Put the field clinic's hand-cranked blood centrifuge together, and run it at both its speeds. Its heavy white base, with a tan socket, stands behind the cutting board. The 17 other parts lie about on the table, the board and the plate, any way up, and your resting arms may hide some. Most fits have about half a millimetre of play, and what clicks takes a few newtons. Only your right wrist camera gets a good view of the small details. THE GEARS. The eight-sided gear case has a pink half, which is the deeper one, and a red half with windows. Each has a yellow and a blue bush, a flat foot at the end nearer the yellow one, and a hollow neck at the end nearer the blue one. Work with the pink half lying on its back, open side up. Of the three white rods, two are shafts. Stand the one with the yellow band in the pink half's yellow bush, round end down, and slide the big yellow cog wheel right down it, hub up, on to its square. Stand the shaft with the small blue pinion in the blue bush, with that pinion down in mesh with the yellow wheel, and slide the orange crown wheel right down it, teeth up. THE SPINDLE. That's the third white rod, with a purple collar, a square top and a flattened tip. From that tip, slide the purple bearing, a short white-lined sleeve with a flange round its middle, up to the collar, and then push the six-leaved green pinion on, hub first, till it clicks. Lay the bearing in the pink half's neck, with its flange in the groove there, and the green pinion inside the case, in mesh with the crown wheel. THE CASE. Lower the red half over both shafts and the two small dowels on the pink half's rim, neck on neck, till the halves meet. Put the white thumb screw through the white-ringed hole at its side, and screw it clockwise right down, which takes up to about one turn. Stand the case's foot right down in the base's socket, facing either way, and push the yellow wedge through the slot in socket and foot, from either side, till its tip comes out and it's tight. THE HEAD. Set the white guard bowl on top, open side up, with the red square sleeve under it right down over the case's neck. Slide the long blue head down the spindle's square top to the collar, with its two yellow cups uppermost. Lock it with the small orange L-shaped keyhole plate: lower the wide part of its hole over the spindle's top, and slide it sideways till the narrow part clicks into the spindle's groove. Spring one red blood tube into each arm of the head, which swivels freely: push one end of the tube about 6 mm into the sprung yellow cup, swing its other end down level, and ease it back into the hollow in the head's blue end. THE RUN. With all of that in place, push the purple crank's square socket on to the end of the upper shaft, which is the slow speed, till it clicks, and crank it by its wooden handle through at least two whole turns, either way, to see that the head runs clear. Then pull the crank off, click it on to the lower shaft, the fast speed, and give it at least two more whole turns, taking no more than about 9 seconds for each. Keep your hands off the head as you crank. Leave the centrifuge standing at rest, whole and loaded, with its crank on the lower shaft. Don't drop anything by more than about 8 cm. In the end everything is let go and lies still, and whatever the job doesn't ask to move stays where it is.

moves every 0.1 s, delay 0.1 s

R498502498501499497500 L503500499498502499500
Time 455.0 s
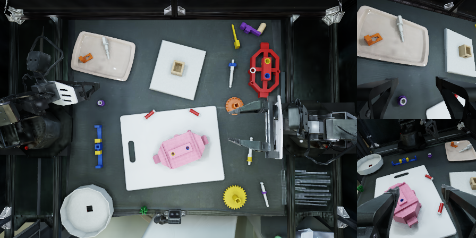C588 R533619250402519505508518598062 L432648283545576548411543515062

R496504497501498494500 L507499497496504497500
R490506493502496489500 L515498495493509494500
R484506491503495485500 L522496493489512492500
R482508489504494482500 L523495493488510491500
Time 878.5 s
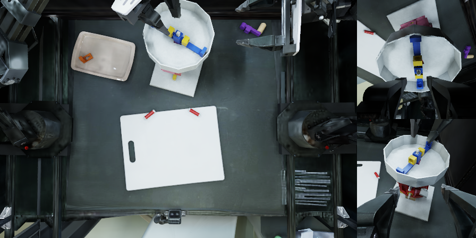C588 R533601305406534500497490599061 L497602306534592478438504422033

L478495501510519500500
L474496502511518499500
L468498502511518499500
L466501502511518499500
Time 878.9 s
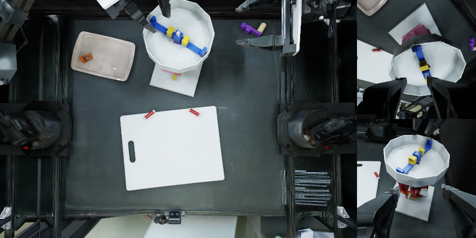C588 R533601305406534500497490599061 L490602306529594480422511438033

L463506502511519500500
L461509502511518500500
L460511502511518500505
L460514502511517500505
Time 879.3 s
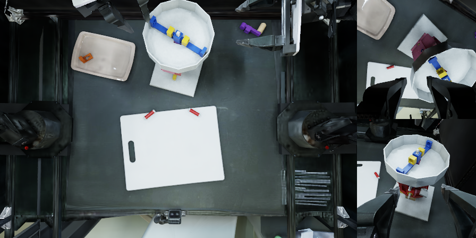C588 R533601305406534500497490599061 L476605306525596486408519465035

L471511502508511500500
L472512502507511500500
L468516502508513500500
L471514503507511500500
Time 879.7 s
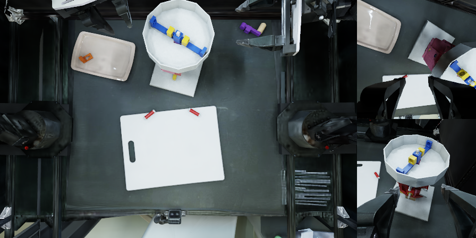C588 R533601305406534500497490599061 L466609307524597491404522481037

L470515503507511500500
L467519502508513500500
L469518503507512500500
L469519503507512500500
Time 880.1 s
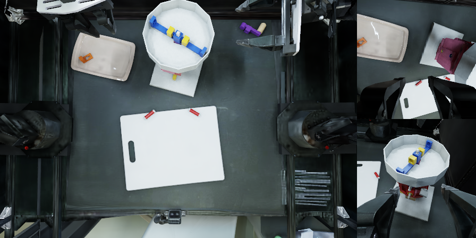C588 R533601305406534500497490599061 L455614307524597495403524498037

L467523503507513501500
L470521502507511501500
L469522502507512501500
L468525502508514501500
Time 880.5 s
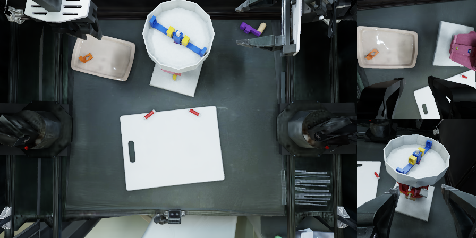C588 R533601305406534500497490599061 L444621307523597500404523516037

L471523503507512500500
L471525503507512500500
L469527503507513501500
L474524502506511501500
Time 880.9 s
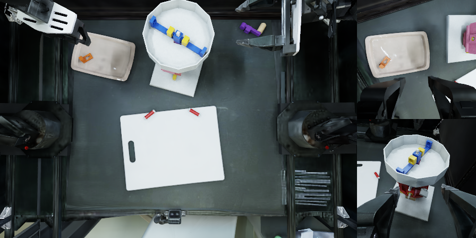C588 R533601305406534500497490599061 L434628308524597505409521535037

L473525502506512501500
L472528502507514500500
L477524502506511500500
L477526502506511500500
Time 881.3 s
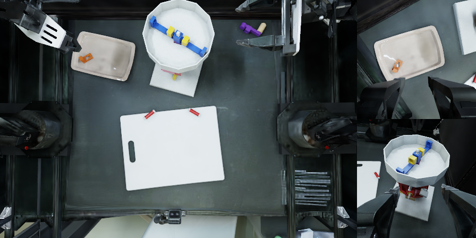C588 R533601305406534500497490599061 L424636309525596510416517552037

L475529500507515500500
L481523501505511501500
L481524501506511500500
L482527500507514500500
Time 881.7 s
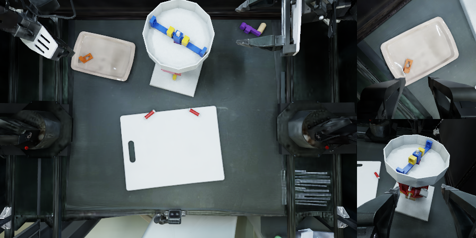C588 R533601305406534500497490599061 L416643309527595514426511566037

L485522501505510500500
L487522500504509500500
L490522500505511500500
L489522500505510500500
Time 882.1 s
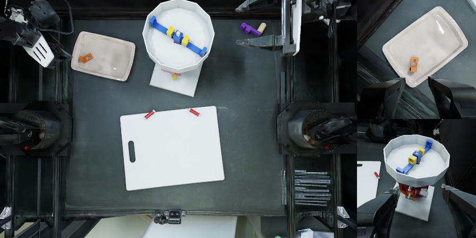C588 R533601305406534500497490599061 L411650309530594517438505578037

L493520499503506500500
L496519499500503500500
L499518499499503500500
L499516499499502500500
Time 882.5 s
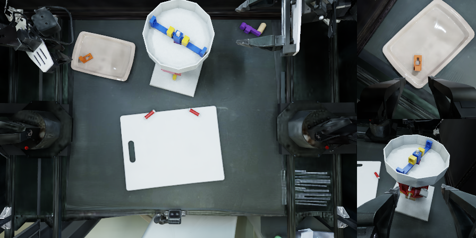C588 R533601305406534500497490599061 L409655310532593520446500584037

L499513498
L500513499
L500514498
L501514499
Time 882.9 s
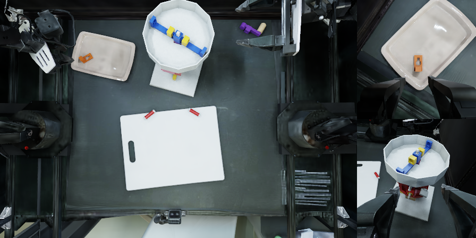C588 R533601305406534500497490599061 L409657310532592521447500585037

L501512498
L500509497
L500507496
L500507496
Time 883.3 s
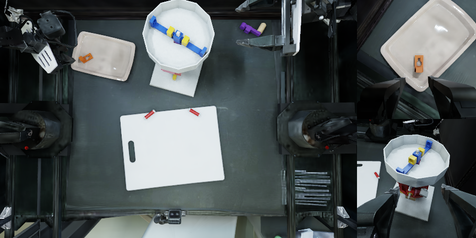C588 R533601305406534500497490599061 L409659311532592521447500585037

L500507496
L500506497
L500506497
L500506497
L500506497
L500506497
L500505497
L500503498
L501502499
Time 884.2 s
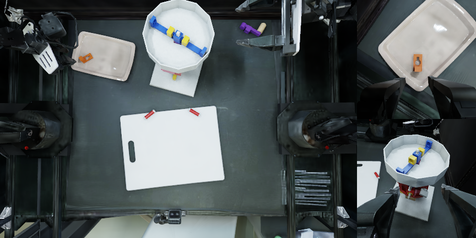C588 R533601305406534500497490599061 L409660310532593519447501584037

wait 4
L502503500
L503506501
L506512502
L508515503
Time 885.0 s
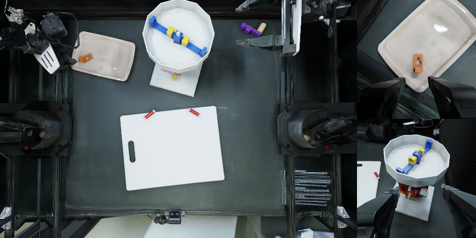C588 R533601305406534500497490599061 L410661311532593519446501584037

L506512501
L505511501
L505511501
L504509500
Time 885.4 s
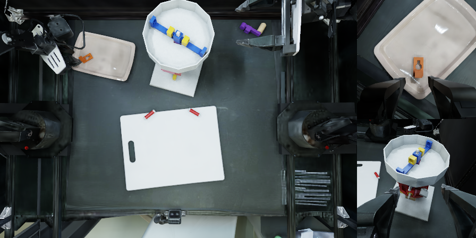C588 R533601305406534500497490599061 L412666312532593519446501584037

L504507500
L503508500
L502506499
L502506499
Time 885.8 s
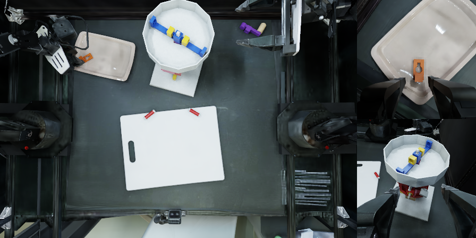C588 R533601305406534500497490599061 L412668312532593519446501584037

L503507499
L502506499
L502505499
L502505499
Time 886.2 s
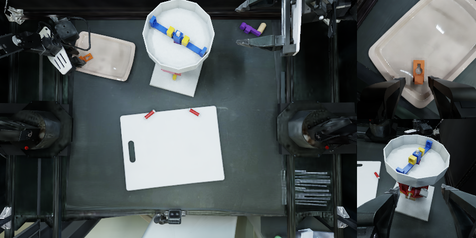C588 R533601305406534500497490599061 L413670313532593519446501584037

L502503499
L501501499
L501500499
hold
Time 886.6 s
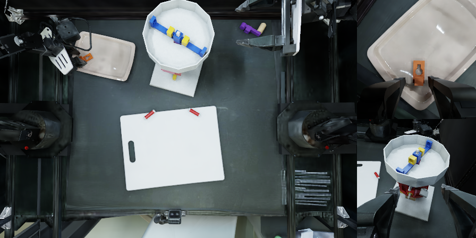C588 R533601305406534500497490599061 L413671313532593519446501584037

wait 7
L500500499500500501463
L500500499500500501463
L500500500500500500477
L500500500500500500487
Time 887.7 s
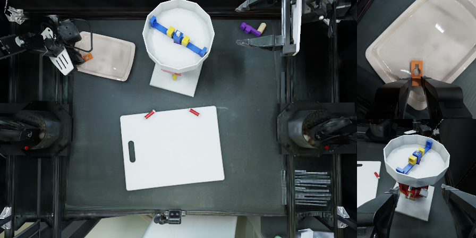C588 R533601305406534500497490599061 L414671312531593519447501585013

L500500500500500500487
L500500500500500500487
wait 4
L500494500
L500488500
L501473500
L503460503
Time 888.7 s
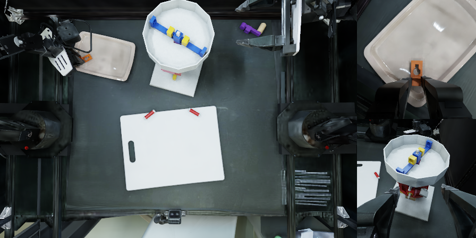C588 R533601305406534500497490599061 L413669311531594517447502585013

L510448504502498499490
L515442502502497500490
L524438501502497500490
L530437501502496500490
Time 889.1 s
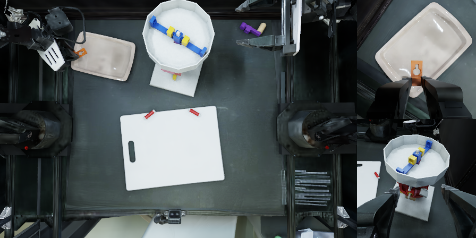C588 R533601305406534500497490599061 L417654310530594517445502583013

L535438500502496499490
L538439500502496499490
L541440499502496499490
L543441499502496499490
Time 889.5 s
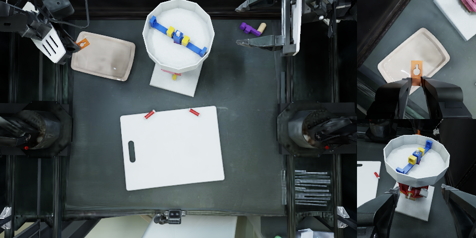C588 R533601305406534500497490599061 L428634309529594519440502580013

L546444499502497499490
L547447498502496499490
L550449498502496499490
L551450497502496499490
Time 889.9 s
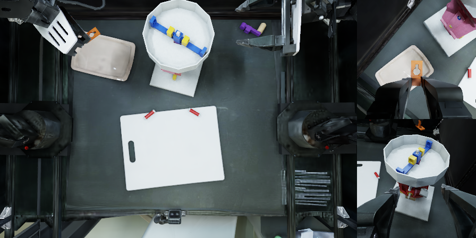C588 R533601305406534500497490599061 L446615308527594521436502577013

L553453497502496499490
L554454497502495499490
L549462497501495498490
L543468498502496498490
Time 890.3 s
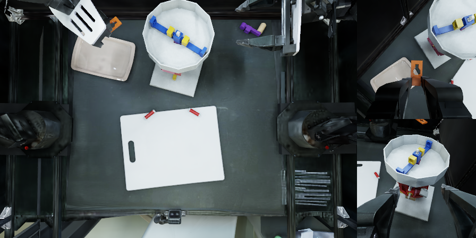C588 R533601305406534500497490599061 L465602306526594522433501574013

L539471499502496498490
L526478500502497498490
L527481499502496498490
L533482499501495498490
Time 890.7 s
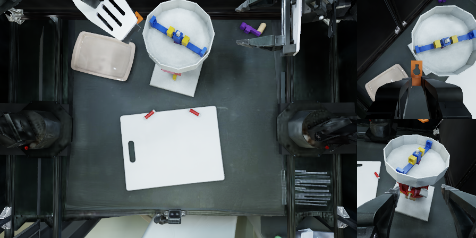C588 R533601305406534500497490599061 L475597305525594523431501572013

L539481498501495498490
L528483497502497498490
L527490498502495497490
L530496499502494497490
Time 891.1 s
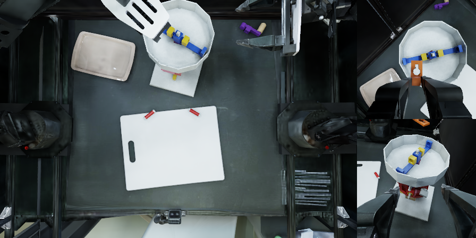C588 R533601305406534500497490599061 L487594304523594523428500569013

L532499499502494497490
L522495497502496497490
L513499499501496497490
L509501501501496497490
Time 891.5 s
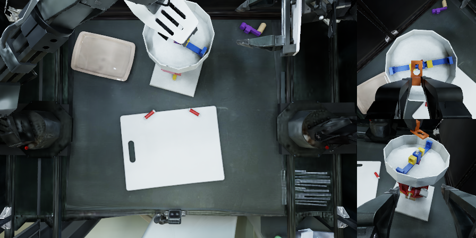C588 R533601305406534500497490599061 L496597303522594525425500566013

L509503502502496497490
L505502502502497498490
L502500501502498498490
L500498501501498498490
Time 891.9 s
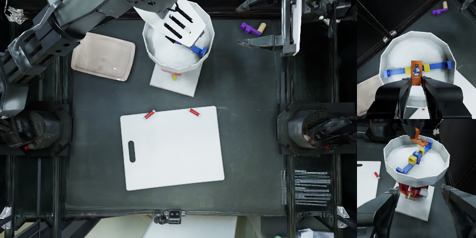C588 R533601305406534500497490599061 L499601303521594526423500564013

L500496501501499497490
L499495501501499497490
L498493501502499497490
L497491501502498497490
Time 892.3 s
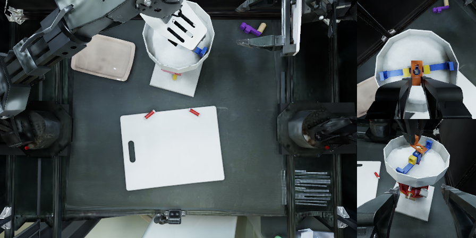C588 R533601305406534500497490599061 L500605303520595525423499564013

L496488501502498496490
L497487501502498496490
L498487500502499496490
L497488501502499496490
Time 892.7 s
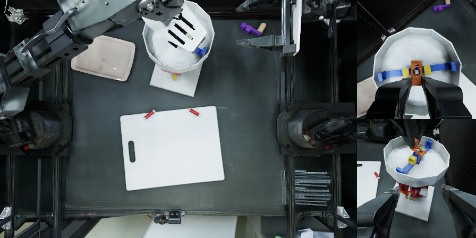C588 R533601305406534500497490599061 L500606303520595525423499564013

L497488500502499496490
L497487501502499496490
L497487501502498496490
L497485501502498496490
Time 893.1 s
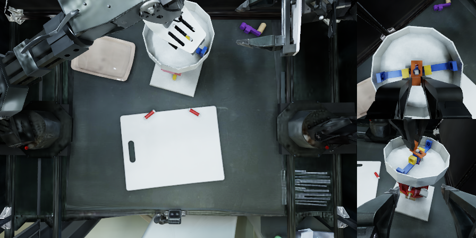C588 R533601305406534500497490599061 L500608303520595525423499564013

L497484501502499496490
L497484501502499496490
L497484501502499496490
L497484501502499496490
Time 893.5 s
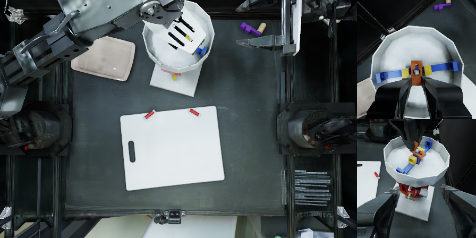C588 R533601305406534500497490599061 L500608303520595525423499564013

L497483501502499496490
L497484501502499496490
L497484501502499496490
L497483501502499496490
L497483501502499496490
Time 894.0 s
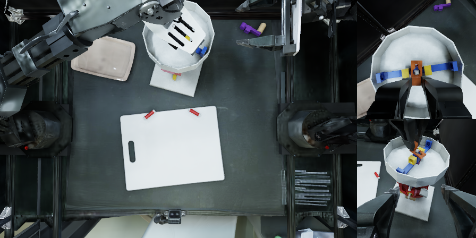C588 R533601305406534500497490599061 L500608303520595525423499564013

L498483500502499496490
L497483501502499496490
L497483501502499496490
L497483501502498496490
L497483501502499496490
L498486501502499497490
L498489501502499497490
L498490500502499497490
L498490500502499497490
L498491499501499497490
L498492500501499497490
L498493500501499497490
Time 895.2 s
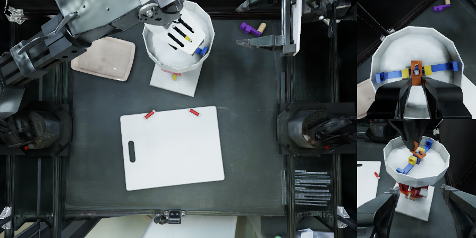C588 R533601305406534500497490599061 L500608303521594526423500564013

L498493500501499497490
L498493500501499497490
L498494499501499498490
L498494499
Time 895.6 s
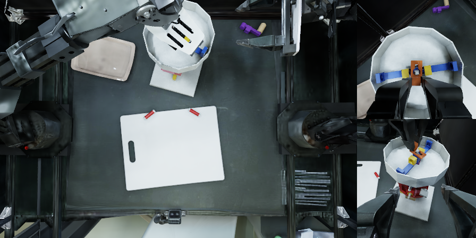C588 R533601305406534500497490599061 L500608303522594526424500564013

L498495499
L498496499
L498497500
L498497500
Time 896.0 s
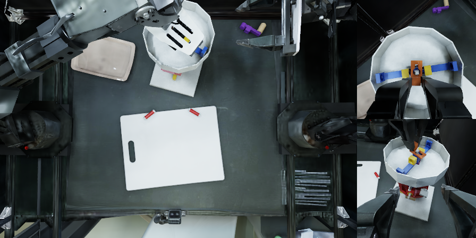C588 R533601305406534500497490599061 L500608303523594527424500565013

L498497500
L499498500
L499498500
L499499500
L499499500
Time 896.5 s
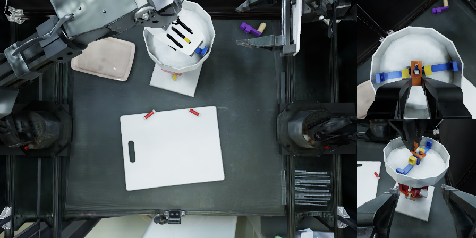C588 R533601305406534500497490599061 L500608303523593527424500565013

L498499499
L498500500
hold
L499501500
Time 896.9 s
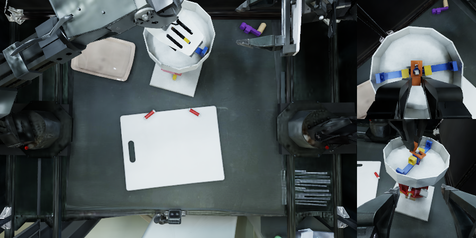C588 R533601305406534500497490599061 L500608303524593527424501565013

L499502500
L499502500500499501490
L499502500
L499502499
L499502500
L499502500
L499502500
L499502500
L499502500
L499502500
L499502500
L499502500
L499502500
L499502500
L499502500
L499502500
L499502499
L498503499
L497503497
L496502496
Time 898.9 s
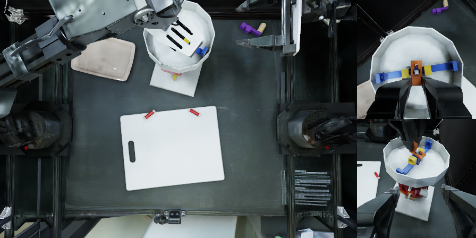C588 R533601305406534500497490599061 L500608303524593527424500565013

L494502495
L494502493
L494503493
L494502493
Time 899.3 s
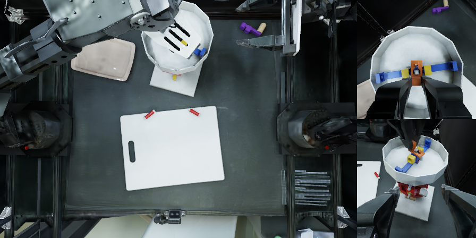C588 R533601305406534500497490599061 L499608302524593528424500565013

L494503494
L495503493
L495502495
L496503497
